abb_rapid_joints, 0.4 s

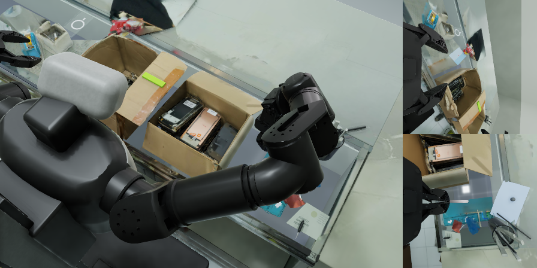R joints -139 -46 155 -96 -170 47 -41, 415 -314 158, -1 0 -100, -13 -99 0, 0. L joints 25 27 71 -152 -4 77 -95, 269 443 275, 73 -32 -60, -39 -92 1, 92. Camera -163 -460 1216, 42 27 -87, 54 -84 0
T_ROB_R: MoveAbsJ [-138.7,-46.3,155.3,-95.9,-170.3,47.3,-41.1], vmax, fine, tool0;
T_ROB_R: g_MoveTo 0.0;
T_ROB_L: MoveAbsJ [24.9,26.6,71.2,-151.8,-4.1,77.3,-95.1], vmax, fine, tool0;
T_ROB_L: g_MoveTo 92.4;

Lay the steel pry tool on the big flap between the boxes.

T_ROB_R: MoveAbsJ [-136.5,-46.4,155.3,-96.4,-168.6,45.6,-39.7], vmax, fine, tool0;
T_ROB_R: g_MoveTo 31.0;
